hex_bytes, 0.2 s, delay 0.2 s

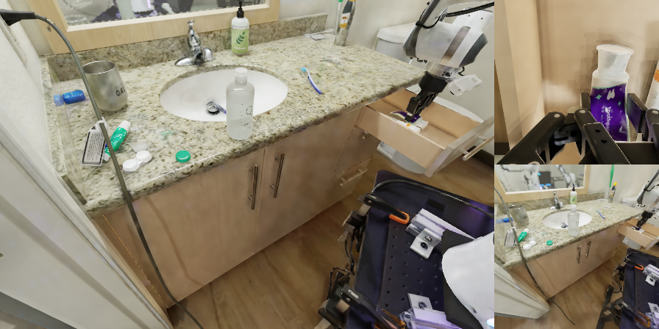R 633 482 759, 0 100 0, -85 0 -53, 42. Camera 366, 2 71 71, 100 -3 0

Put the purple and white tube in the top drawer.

80080080080080080062A
